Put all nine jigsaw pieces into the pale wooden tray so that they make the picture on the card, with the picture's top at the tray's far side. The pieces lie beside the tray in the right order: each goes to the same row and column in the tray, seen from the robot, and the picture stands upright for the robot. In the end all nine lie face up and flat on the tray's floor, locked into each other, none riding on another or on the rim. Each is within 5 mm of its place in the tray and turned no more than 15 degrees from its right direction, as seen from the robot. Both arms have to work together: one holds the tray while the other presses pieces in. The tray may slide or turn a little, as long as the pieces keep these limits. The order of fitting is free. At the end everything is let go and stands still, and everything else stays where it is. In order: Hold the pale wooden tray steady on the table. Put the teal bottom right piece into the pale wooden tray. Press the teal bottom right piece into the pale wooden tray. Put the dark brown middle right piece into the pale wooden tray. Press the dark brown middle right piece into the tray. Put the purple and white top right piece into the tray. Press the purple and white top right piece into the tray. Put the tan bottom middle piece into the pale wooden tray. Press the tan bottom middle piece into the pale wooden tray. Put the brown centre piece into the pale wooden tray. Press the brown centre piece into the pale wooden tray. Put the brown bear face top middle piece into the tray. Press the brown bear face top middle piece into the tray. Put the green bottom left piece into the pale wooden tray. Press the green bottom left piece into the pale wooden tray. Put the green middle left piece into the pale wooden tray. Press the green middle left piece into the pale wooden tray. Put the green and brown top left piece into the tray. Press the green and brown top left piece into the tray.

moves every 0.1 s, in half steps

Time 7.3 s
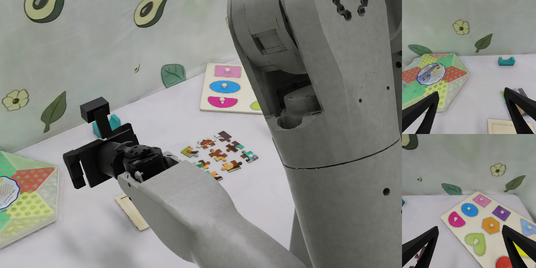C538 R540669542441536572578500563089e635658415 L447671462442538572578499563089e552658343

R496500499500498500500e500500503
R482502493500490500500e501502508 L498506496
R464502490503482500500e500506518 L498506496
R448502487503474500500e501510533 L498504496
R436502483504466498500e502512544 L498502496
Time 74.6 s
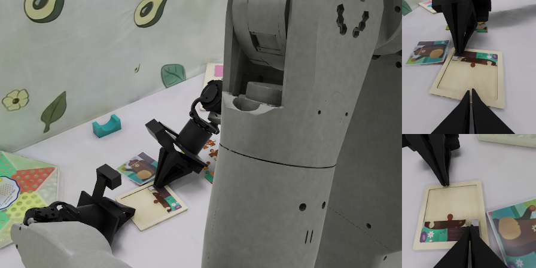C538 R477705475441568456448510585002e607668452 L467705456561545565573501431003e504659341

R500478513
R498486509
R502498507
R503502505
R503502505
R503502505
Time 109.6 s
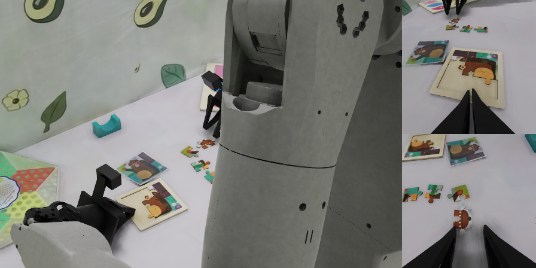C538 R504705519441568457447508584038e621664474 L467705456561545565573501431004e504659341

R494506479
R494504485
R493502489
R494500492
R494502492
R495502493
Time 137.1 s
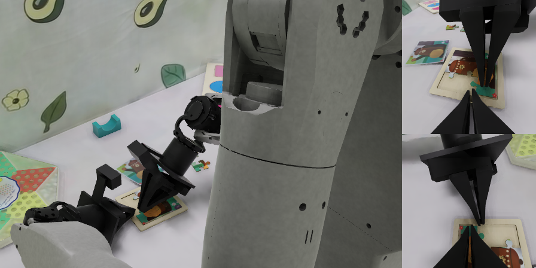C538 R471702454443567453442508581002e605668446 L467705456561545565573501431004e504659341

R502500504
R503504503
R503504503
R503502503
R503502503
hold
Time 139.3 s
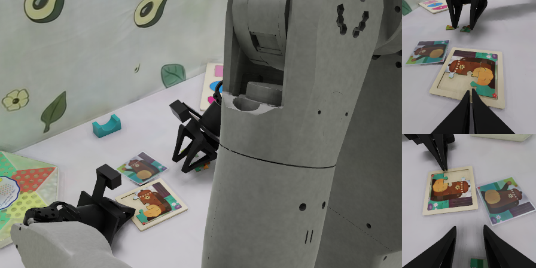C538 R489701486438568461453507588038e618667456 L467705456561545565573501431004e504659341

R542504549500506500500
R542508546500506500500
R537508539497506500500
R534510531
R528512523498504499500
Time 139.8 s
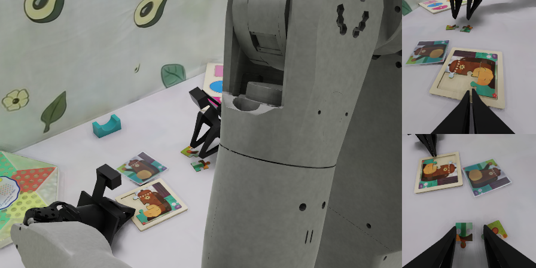C538 R498701498436568464457507590038e623666458 L467705456561545565573501431004e504659341

R521514518
R518514510
R510514498
R503512490
R499510483
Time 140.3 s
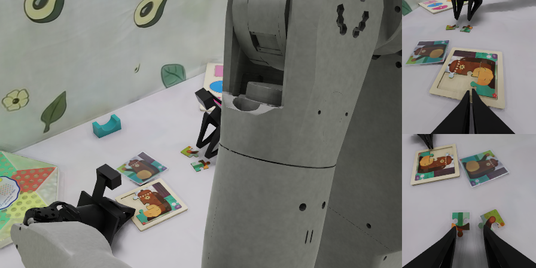C538 R500703500436569465458507590038e625666459 L467705456561545565573501431004e504659341

R499510483
R497510482
R496508481
R496506481
R496504486
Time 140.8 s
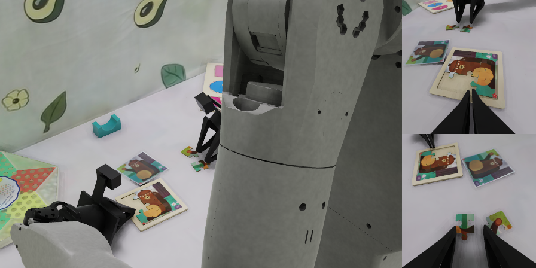C538 R500705498436568464458508590038e626666457 L467705456561545565573501431004e504659341

R498504490
R498504493
R498502493
R498502493
R498502493
R498502493
hold
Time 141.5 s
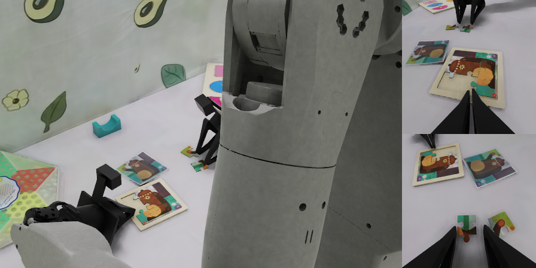C538 R500705496436568464458508590038e626666456 L467705456561545565573501431004e504659341

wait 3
R500502497
R500506494500502503500
R501508493
R502510491
R502512494
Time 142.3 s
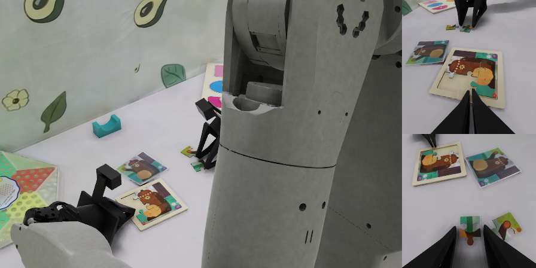C538 R500707495435567465459507591038e626666454 L467705456561545565573501431004e504659341

R500512497
R500508497
R500504497
R500504497498500499486
R500504497498500499486
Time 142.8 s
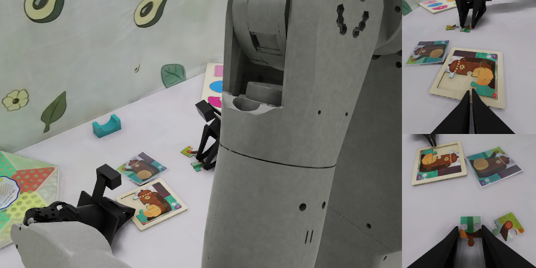C538 R500707494435567464458508591030e626666454 L467705456561545565573501431004e504659341

R500504500500500500492
R500504503
R500504503
R500504503
R500504503501500498506
R500504503
R500500506
R502494507
R500484506
R499474502
R499478502
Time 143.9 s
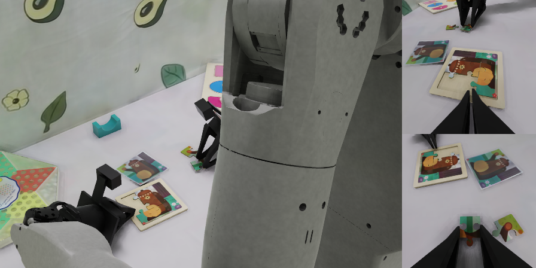C538 R499705494435567465459508591028e626666454 L467705456561545565573501431004e504659341

R500488503
R502496504
R503496505
R503496505
R502496504
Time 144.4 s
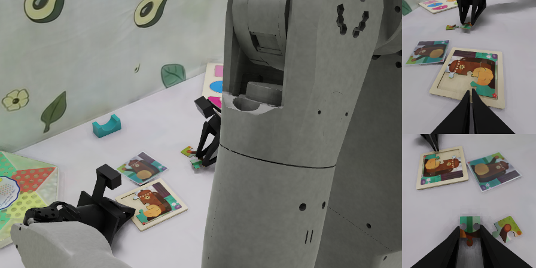C538 R499705494435567465458507591028e626666454 L467705456561545565573501431004e504659341

R502496504
R500496503
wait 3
R489496491
R480490483500496500500
R462486465499492502500
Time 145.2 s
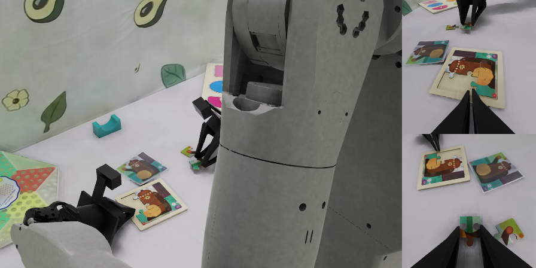C538 R498704492437568464457508590028e625666455 L467705456561545565573501431004e504659341

R447482455500492503500
R437484447500492503500
R437490444499492502500
R448494459499494502500
R449494462499494502500
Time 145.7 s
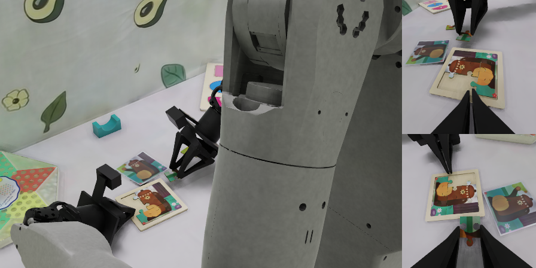C538 R486702481439568459450508586028e617667455 L467705456561545565573501431004e504659341

R445496456500492500500
R448496459500492500500
R448494459499492502500
R456498465
R462500471500496500500
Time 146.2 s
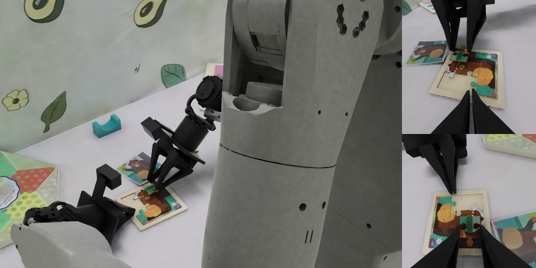C538 R475702471442568455445508583028e607668454 L467705456561545565573501431004e504659341

R468502470499496502500
R472504477500496503500
R480506483
R487504484
R491504482
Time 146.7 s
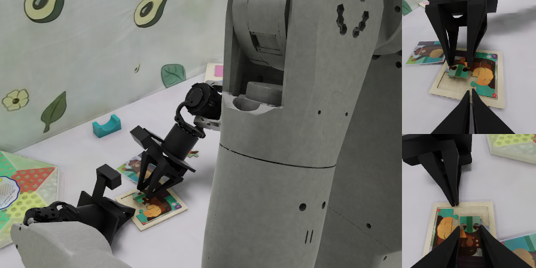C538 R471704467443568454443508582028e603668453 L467705456561545565573501431004e504659341

R494504485
R496504483
R496506483
R497506482
R498506480
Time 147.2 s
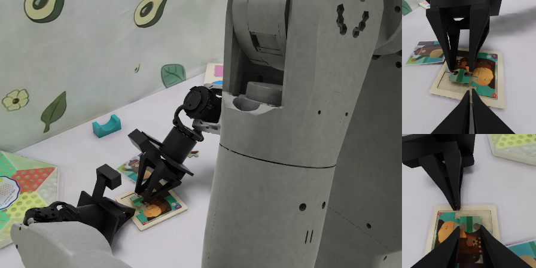C538 R470704465443568454443507582028e603668452 L467705456561545565573501431004e504659341

R497504485
R498502490
R498502493
R498502493
R498502493
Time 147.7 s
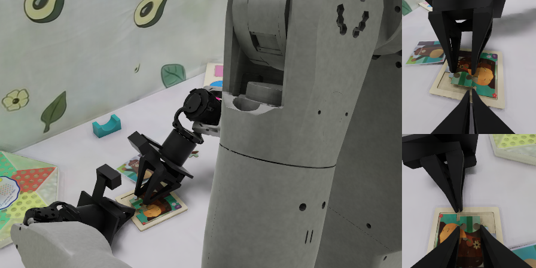C538 R470705463443568454443507582028e603668451 L467705456561545565573501431004e504659341

R498500496
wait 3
R498500499
R500502497
R500502494
R500504494
R501504493
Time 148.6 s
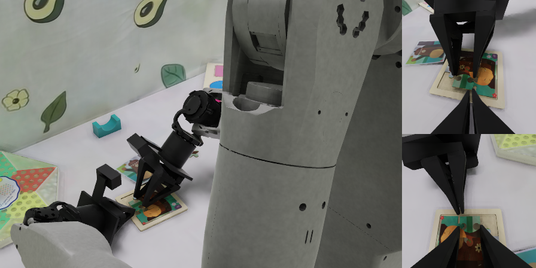C538 R469705462442568454443507582028e603668450 L467705456561545565573501431004e504659341

R501504493
R500504494
R500504494
R500502497
hold
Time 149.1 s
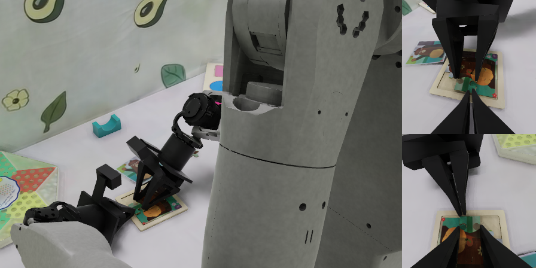C538 R469706461442567454443507582028e603668450 L467705456561545565573501431004e504659341

R501502498498500499514
R501502498498500499508
hold
hold
hold
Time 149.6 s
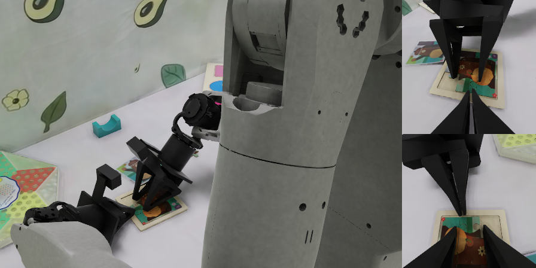C538 R469706461443568454443507582036e603668450 L467705456561545565573501431004e504659341

hold
R500490500
R499480502
R495484506
R490490512
R495500506502500501469
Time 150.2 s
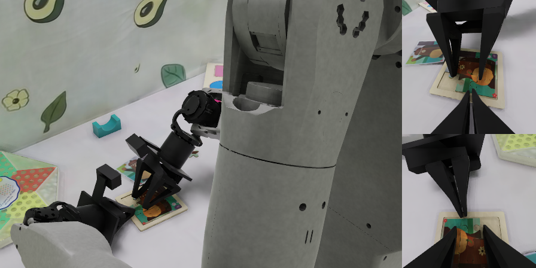C538 R469704461443567453443508582029e602668450 L467705456561545565573501431004e504659341

R502506501502500501469
R506516505500500500484
R507526511
R512522508501500498506
R513510506
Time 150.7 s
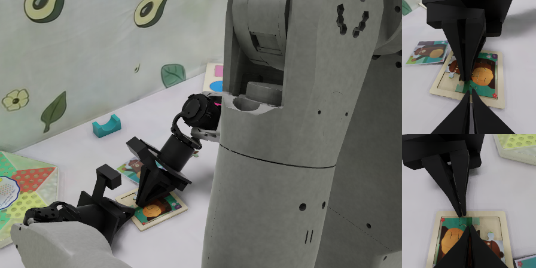C538 R469706461443567452442508581002e602668450 L467705456561545565573501431004e504659341

R511508509
R506510515
R498508514
R494508513
R495510506
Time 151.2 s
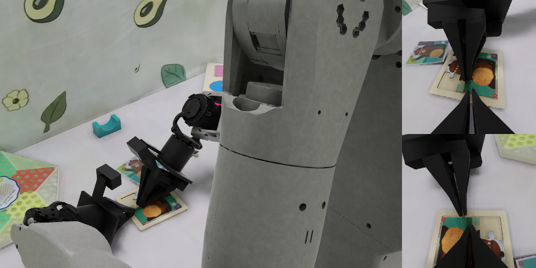C538 R469706461443566452441508581002e602668450 L467705456561545565573501431004e504659341

R497510500
R506510500
R513510500
R515510504
R516508509
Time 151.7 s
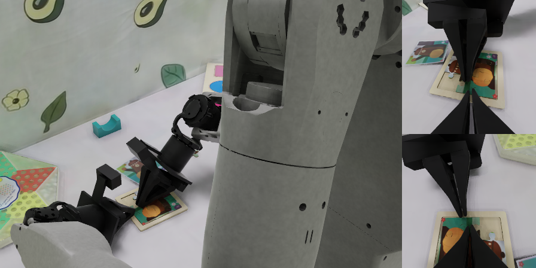C538 R469706461442566453442507581002e602668449 L467705456561545565573501431004e504659341

R508508512
R501508508
R498502506
R498496506
R500486513
R500472518
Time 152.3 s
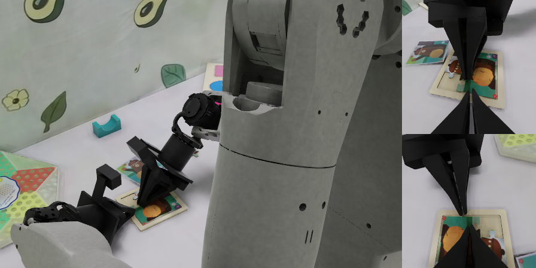C538 R470706461443567453443509581002e603668450 L467705456561545565573501431004e504659341

R497478516
R497488513
R499498510
R502500507
R504502508
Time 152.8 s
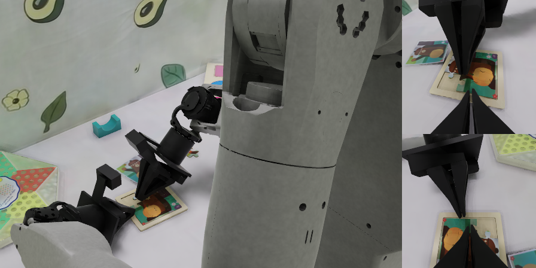C538 R469702462443567453442508581002e602668451 L467705456561545565573501431004e504659341

R502500507
R500500506
hold
hold
hold
hold
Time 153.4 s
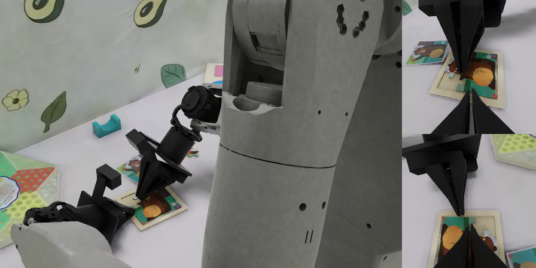C538 R469703463443567453442508581002e602668452 L467705456561545565573501431004e504659341

R504496517500500500536
R507492532500498500536
R516492558500496500523
R522490573502496501505
R517494554
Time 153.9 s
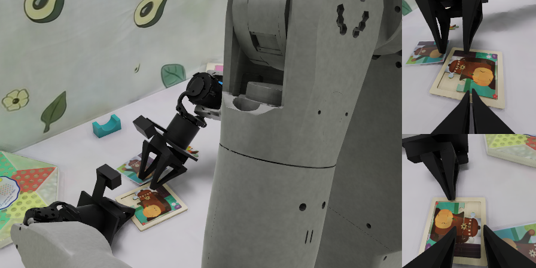C538 R473701474444568452440507580037e603667458 L467705456561545565573501431004e504659341

R522500548500498500500
R527498549
R530498557498496499500
R535500574503496500500
R535498574502496501500
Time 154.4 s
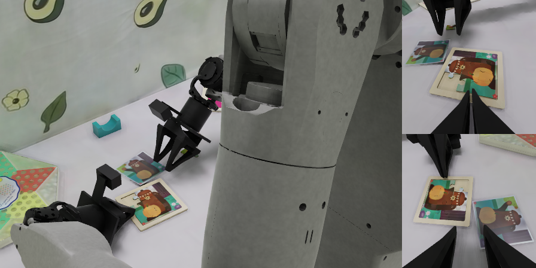C538 R479701485446568450438508578037e606667466 L467705456561545565573501431004e504659341

R534500565500496500500
R535504561500496500500
R536504562500496500500
R535504564500496500500
R535506564500496500500
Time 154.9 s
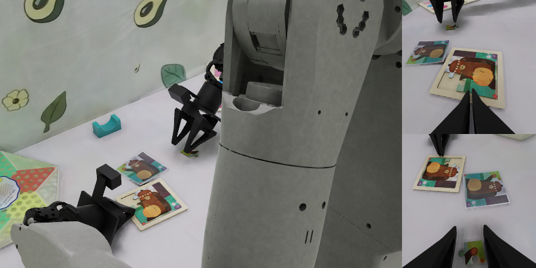C538 R488701500448568448434508575037e610665475 L467705456561545565573501431004e504659341

R532506556
R527506546500498500500
R515504523
R510506516498498499500
R511508515
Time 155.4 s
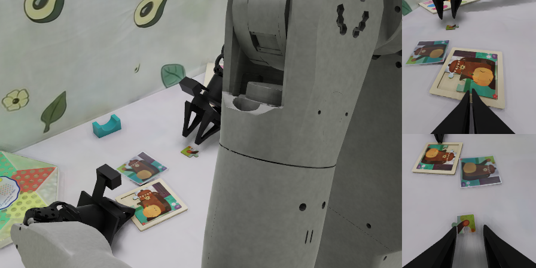C538 R494703510450568446432508573037e612663481 L467705456561545565573501431004e504659341

R510508519499498502500
R506508508e510494513
R501506496e508496509
R498506490
R496506486
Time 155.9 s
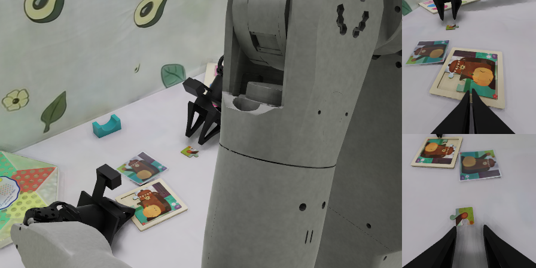C538 R495704512450568446432508573037e614662483 L467705456561545565573501431004e504659341

R494506482
R494506482
R496506481
R496506483
R496504489
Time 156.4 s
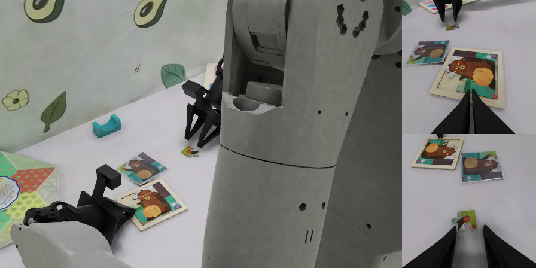C538 R495705510450568446432508573037e614662482 L467705456561545565573501431004e504659341

R495502490
R496502492
R496502492
R498502493
R500502494
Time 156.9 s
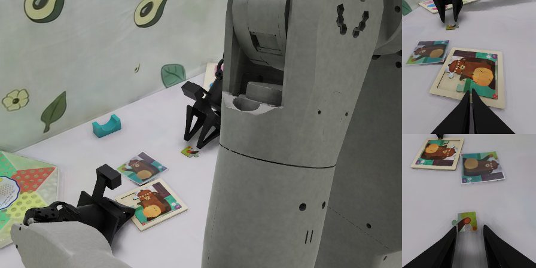C538 R494705509450568446432508573037e614663481 L467705456561545565573501431004e504659341

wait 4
R500502497
R500504494
R498508493
R498508493
R498512493
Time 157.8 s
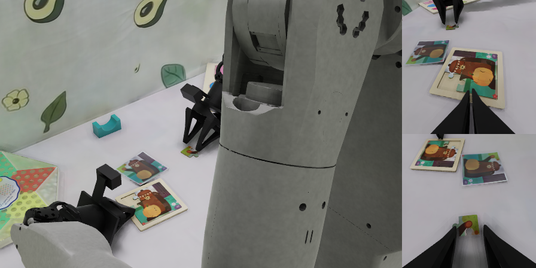C538 R494706508450567446432508573037e614663481 L467705456561545565573501431004e504659341

R500516494
R501512496
R503506497
R503504500500500500486
R503504500500500500486
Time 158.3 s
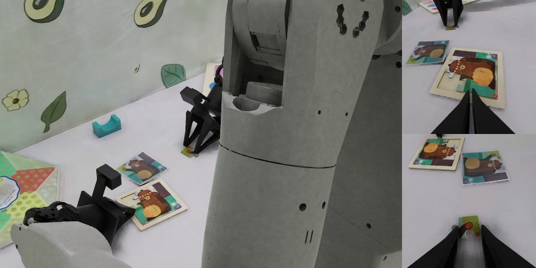C538 R494707507449567446432508573032e613663480 L467705456561545565573501431004e504659341

R503504500500500500492
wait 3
R502502501501500498506
R503502500
R502498501
R502492504
R500482503
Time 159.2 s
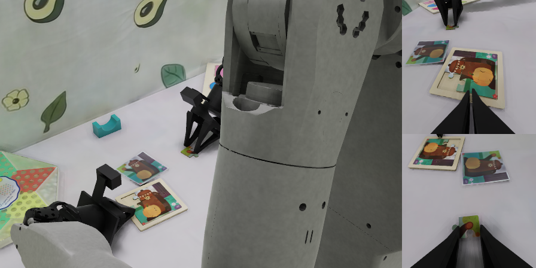C538 R494707507449568446432507573028e613663480 L467705456561545565573501431004e504659341

R499472502
R499476502
R500486503
R500492503
R502492504
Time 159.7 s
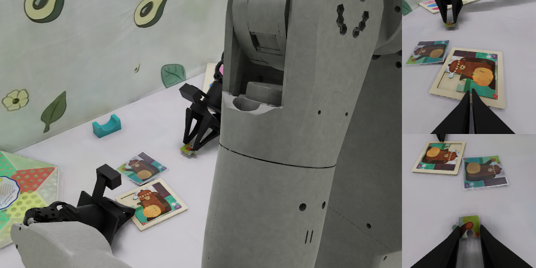C538 R493705507450568446432507573028e614663480 L467705456561545565573501431004e504659341

R500494503
R500496503
hold
hold
R491494489500502500500
R482488477500504500500
